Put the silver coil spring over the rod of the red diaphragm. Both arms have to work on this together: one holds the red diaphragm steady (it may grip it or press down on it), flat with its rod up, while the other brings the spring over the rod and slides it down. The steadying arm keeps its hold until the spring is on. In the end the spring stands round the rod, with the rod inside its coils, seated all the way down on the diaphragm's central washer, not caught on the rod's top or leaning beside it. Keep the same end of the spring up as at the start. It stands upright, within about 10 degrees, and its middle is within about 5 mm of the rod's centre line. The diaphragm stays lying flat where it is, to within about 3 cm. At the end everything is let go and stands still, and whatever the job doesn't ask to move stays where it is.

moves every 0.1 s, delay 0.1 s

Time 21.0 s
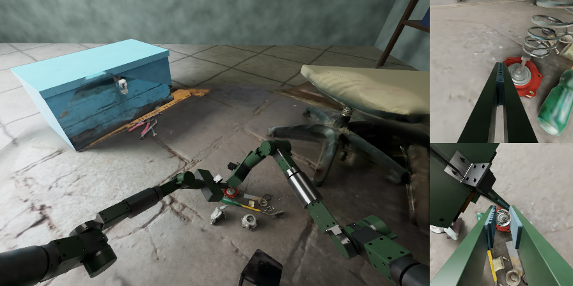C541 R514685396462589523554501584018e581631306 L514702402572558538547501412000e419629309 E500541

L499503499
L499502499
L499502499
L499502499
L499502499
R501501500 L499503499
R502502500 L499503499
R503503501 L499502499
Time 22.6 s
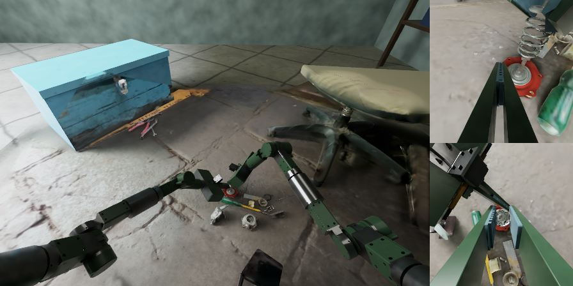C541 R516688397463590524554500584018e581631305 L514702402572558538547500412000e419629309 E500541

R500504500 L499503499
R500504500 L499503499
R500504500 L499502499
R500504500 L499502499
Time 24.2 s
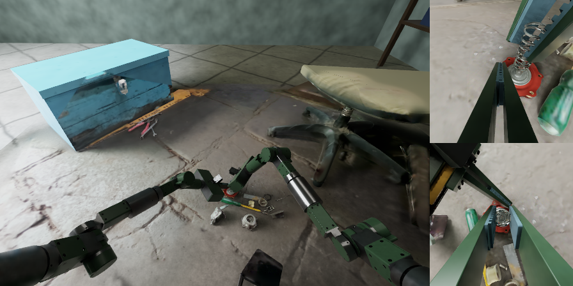C541 R516694397463590524554500584018e581632305 L514702402572558538547501412000e419629309 E500541

R500504500 L499502499
R500504500 L499502499
R500504500 L499503499
R500503500 L499503499
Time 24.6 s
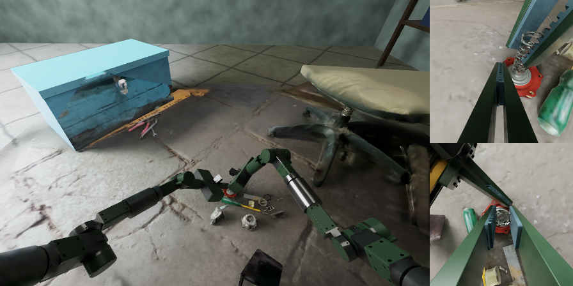C541 R516695397463590524554500584018e580632304 L514702402572558538547501412000e419629309 E500541

R499503500 L499502499
R499504500 L499502499
R500503500 L499502499
L499502499
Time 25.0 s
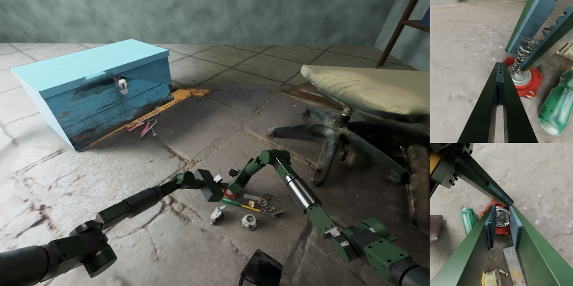C541 R516697397463590524554500584018e580632304 L514702402572558538547500412000e419629309 E500541

L499503499
L499503499
L499502499
L499502499
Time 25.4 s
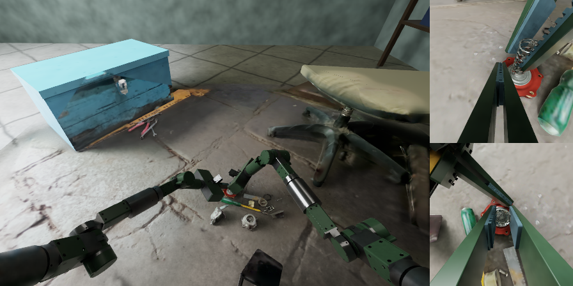C541 R516697397463590524554500584018e580632304 L514702402572558538547500412000e419629309 E500541

L499502499
L499502499
L499503499
R499500499 L499503499
R498500498 L499502499
L499502498
L499502499
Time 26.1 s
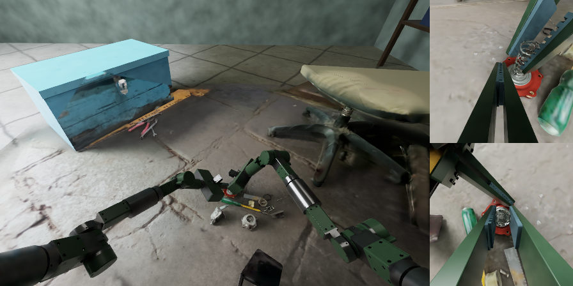C541 R516697397462590524554500584018e580632304 L514702402572558538547501412000e419629309 E500541

R499500500500500500517 L499503499
R499500500500500500517 L499503498
R500500500500500500507 L499502499
L499502499
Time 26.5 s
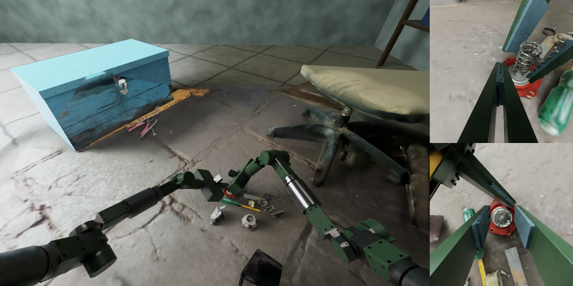C541 R516697396462590524554500584034e580632304 L514702402572558538547501412000e419629309 E500541

L499503499
L499503499
R502495499 L499502499
R503489498 L499502499
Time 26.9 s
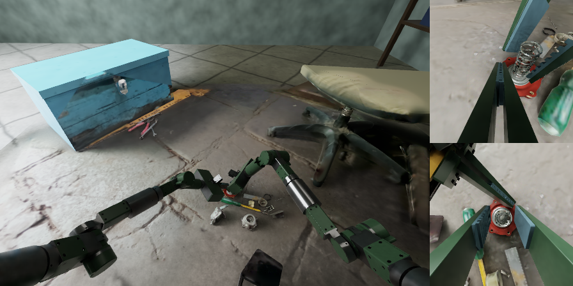C541 R515696396462589524554500584034e580632304 L514702402572558538547501412000e419629309 E500541

R503488498 L499503499
R504489498 L498500498
R504488498 L497496497
R505488498 L497496497
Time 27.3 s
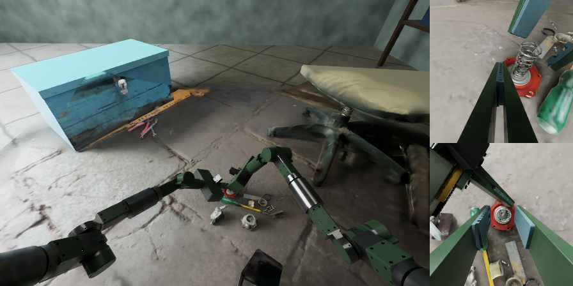C541 R517690395462589524553500585034e582633304 L513701401571559538547501412000e418629308 E500541

R505488497 L497495498
R505488497 L497494499
R504491498 L498496500
R508482496 L489482495
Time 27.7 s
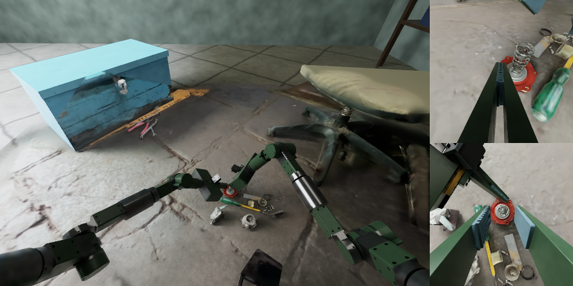C541 R519686394462589524553500585034e585633303 L512700400571559538546501411000e411631307 E500541

R513471492 L480467489
R512474493 L474470488
R509481495 L476476489
R505490498 L487488494
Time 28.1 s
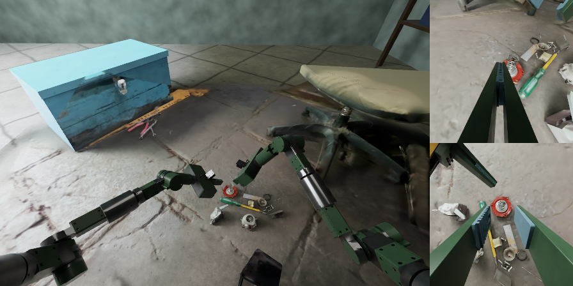C541 R523675391463590524554500584034e588634303 L504686396571559537546500411000e400634305 E500541

R501497500 L496498499
hold
hold
hold
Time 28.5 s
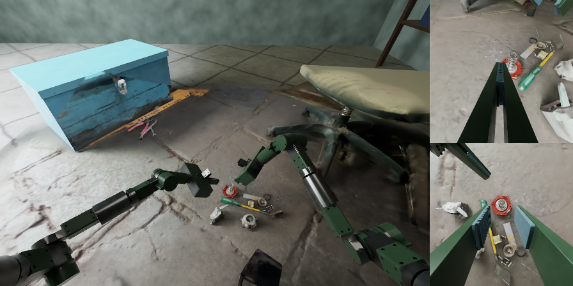C541 R524674391463590524554500584034e589634303 L502686396571560538546501411000e397634304 E500541

hold
hold
hold
hold
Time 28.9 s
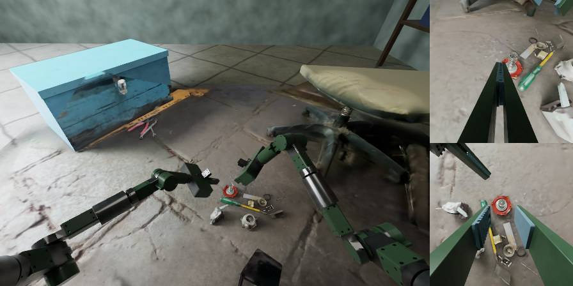C541 R524674391463590524554500584034e589634303 L502686396571560538546501411000e397634304 E500541

hold
hold
hold
hold
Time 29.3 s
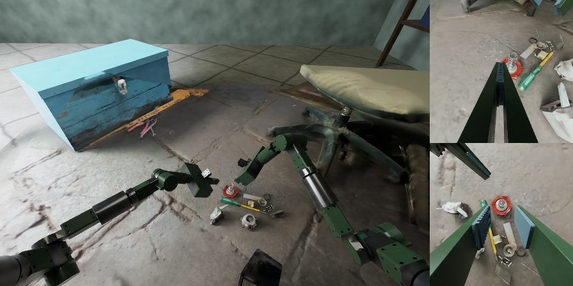C541 R524674391463590524554500584034e589634303 L502686396571560538546501411000e397634304 E500541

hold
hold
hold
hold
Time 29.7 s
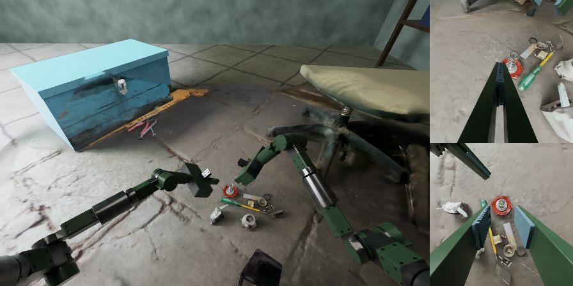C541 R524674391462590524554500584034e589634303 L502686396571560538546501411000e397634304 E500541

done
